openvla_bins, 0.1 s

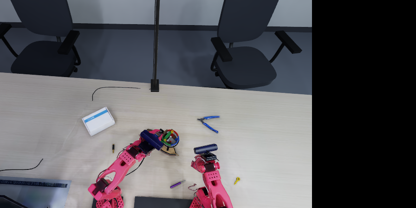R 161 241 795, -11 12 99, 57 -81 16, 15. L 10 113 762, 57 -32 76, 56 82 -8, 12. Camera 878, 3 -56 -82

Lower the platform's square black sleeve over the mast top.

128 128 128 128 128 128 33 128 127 129 158 124 143 26
